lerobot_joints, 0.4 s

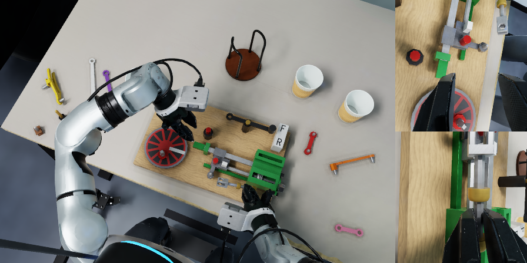R joints -89 -84 124 -44 14 23 -21, 252 -87 82, 61 54 -58, 63 10 77, 7. L joints -85 52 -55 15 -37 59 -78, 301 77 166, -11 -61 -78, -90 -26 34, 35. Camera 61 -52 944, 30 14 -94, 43 -90 0
{"right_j1.pos": -88.7, "right_j2.pos": -83.5, "right_j3.pos": 124.3, "right_j4.pos": -44.2, "right_j5.pos": 14.1, "right_j6.pos": 23.1, "right_j7.pos": -20.9, "right_grip.pos": 8, "left_j1.pos": -84.9, "left_j2.pos": 51.8, "left_j3.pos": -55.3, "left_j4.pos": 15.1, "left_j5.pos": -36.8, "left_j6.pos": 58.6, "left_j7.pos": -77.8, "left_grip.pos": 43}

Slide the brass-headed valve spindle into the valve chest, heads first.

{"right_j1.pos": -77.6, "right_j2.pos": -71.2, "right_j3.pos": 113.2, "right_j4.pos": -34.8, "right_j5.pos": 11.8, "right_j6.pos": 28.6, "right_j7.pos": -40.6, "right_grip.pos": 0, "left_j1.pos": -87.2, "left_j2.pos": 39.6, "left_j3.pos": -53.9, "left_j4.pos": 15.3, "left_j5.pos": -40.8, "left_j6.pos": 67.9, "left_j7.pos": -66.0, "left_grip.pos": 44}
